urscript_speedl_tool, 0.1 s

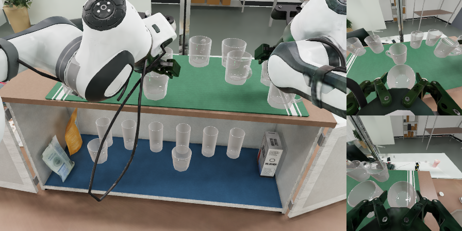R 315 378 767, 2 70 72, 100 0 -2, 88. L -39 378 686, 20 69 69, 96 0 -27, 87. Camera 903, 1 61 79, 100 -2 0

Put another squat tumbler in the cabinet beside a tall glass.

speedl(in_tool([-0.002, 0.002, 0.003, 0.00, 0.00, 0.00]), a=5) # right
rq_move(12) # right
speedl(in_tool([0.000, 0.000, 0.000, 0.00, 0.00, 0.00]), a=5) # left
rq_move(12) # left
